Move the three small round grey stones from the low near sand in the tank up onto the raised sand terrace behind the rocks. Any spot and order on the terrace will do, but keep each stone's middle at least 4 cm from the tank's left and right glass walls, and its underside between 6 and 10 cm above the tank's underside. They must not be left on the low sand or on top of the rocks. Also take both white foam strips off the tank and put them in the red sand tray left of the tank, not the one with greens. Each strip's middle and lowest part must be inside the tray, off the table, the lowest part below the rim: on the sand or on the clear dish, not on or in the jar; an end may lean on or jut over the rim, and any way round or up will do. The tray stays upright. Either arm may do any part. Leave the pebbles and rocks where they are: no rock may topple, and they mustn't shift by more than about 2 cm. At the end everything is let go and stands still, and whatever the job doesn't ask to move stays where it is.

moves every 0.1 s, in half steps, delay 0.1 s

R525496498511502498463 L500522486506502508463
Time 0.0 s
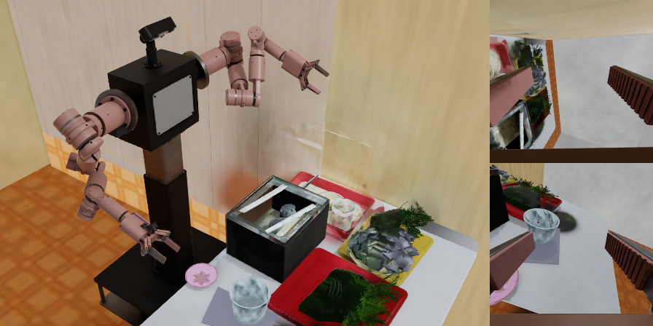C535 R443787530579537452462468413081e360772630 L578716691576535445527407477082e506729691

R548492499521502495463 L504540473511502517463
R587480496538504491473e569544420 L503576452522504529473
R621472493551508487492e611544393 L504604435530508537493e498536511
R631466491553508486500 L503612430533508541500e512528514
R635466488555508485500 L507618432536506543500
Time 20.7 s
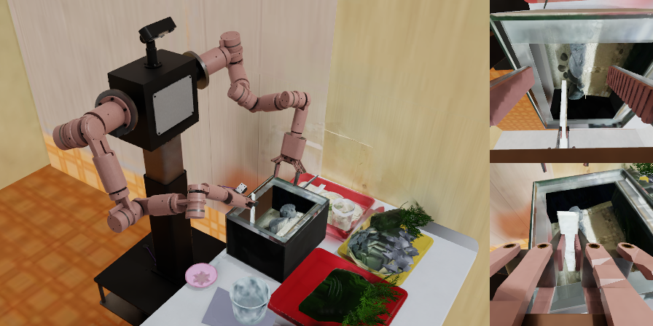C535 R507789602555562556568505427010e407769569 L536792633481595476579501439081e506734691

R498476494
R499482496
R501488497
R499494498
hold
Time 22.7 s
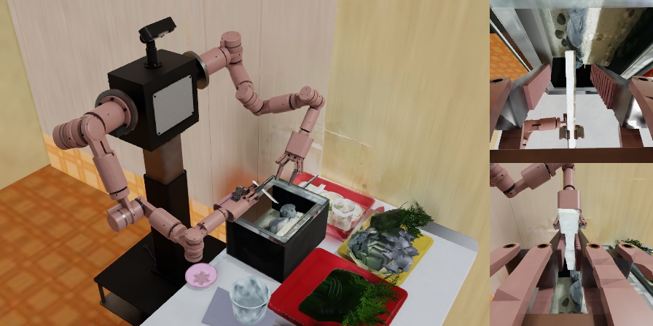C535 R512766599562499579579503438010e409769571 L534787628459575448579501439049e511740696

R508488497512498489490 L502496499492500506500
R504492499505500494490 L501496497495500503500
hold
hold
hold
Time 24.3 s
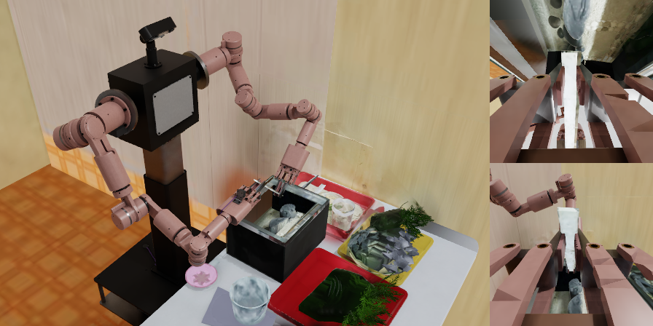C535 R513763598560488579580502440010e413767571 L529795620457571444580501440012e510745698

L500500500499502498504
hold
L501500502499500498490
R500500500500500500540
R500500500500500500540 L500500500500500500504
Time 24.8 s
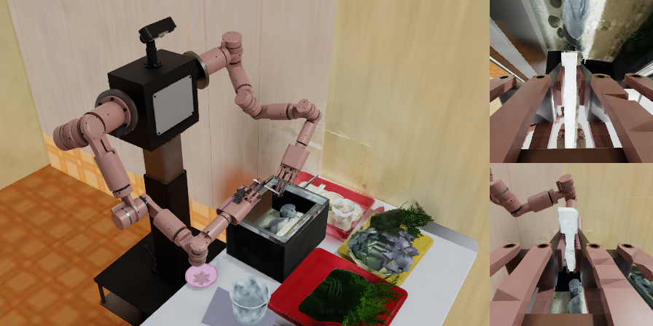C535 R513763599560488579580502440014e413767571 L529795620457570444579500439012e510746698

R500500500500500500540
R500500500500500500540
R500500500500500500530 L500500500500500500490
R500500500500500500518
R500500500500500500505 L500500500500500500504
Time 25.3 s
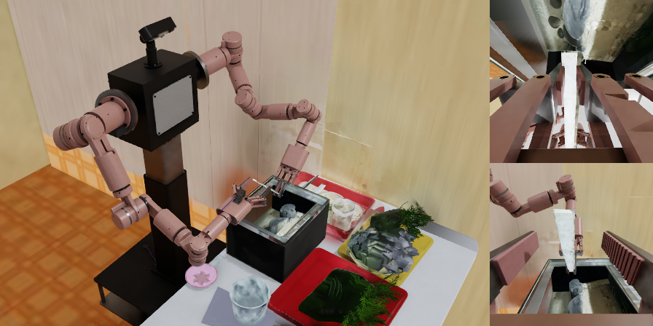C535 R513763599560488579580502440077e413767571 L529795620457570444579500439012e509746698

hold
hold
L500500500500500500490
hold
L500500500500500500504
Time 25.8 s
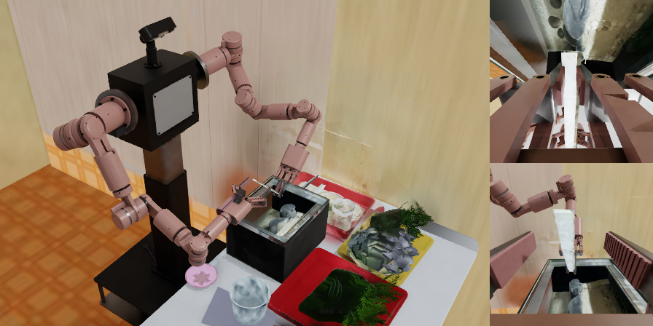C535 R513763599560488579580502440080e413767571 L529795620457570444579500439012e510745698

L510498510503500498500
L520494518507500496500
L541490535513500491490
L558486553517500486490
L575486565519498482504
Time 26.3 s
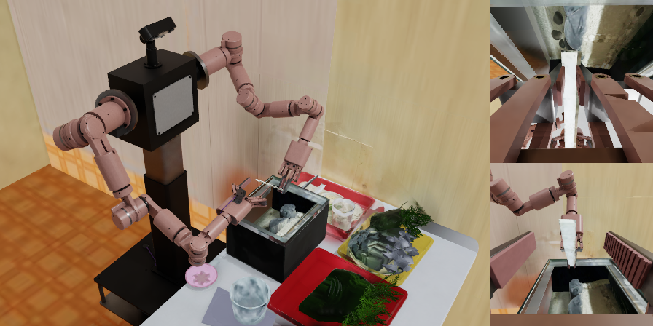C535 R513763599560488579580502440080e413767571 L533795625459575448579501439012e512744698

L587490574520496479500
L597492582520496477500
L602494586523496477490
R501506502498506508500 L603494585523496477490
R501512502498512518500 L606494588522496475504
